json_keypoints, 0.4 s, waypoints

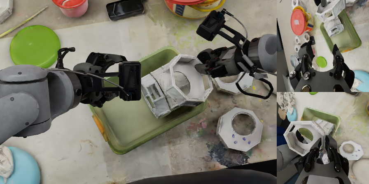R 452 -145 201, 15 67 -72, 70 -59 -40, 12. L 416 51 292, 35 -58 -73, -88 5 -46, 62. Camera 188 24 1027, 25 -2 -97, -8 -100 0
{"right": {"points": [434.0, -226.4, 288.1, 441.0, -136.0, 207.9, 463.7, -154.9, 195.0]}, "left": {"points": [373.6, 121.1, 380.1, 379.6, 53.4, 273.0, 452.0, 49.3, 311.0]}}

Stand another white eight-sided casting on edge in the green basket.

{"right": {"points": [472.8, -180.7, 289.9, 478.5, -84.0, 218.5, 493.2, -93.8, 209.1]}, "left": {"points": [359.2, 101.4, 373.1, 365.3, 28.9, 269.2, 432.6, 15.9, 314.8]}}
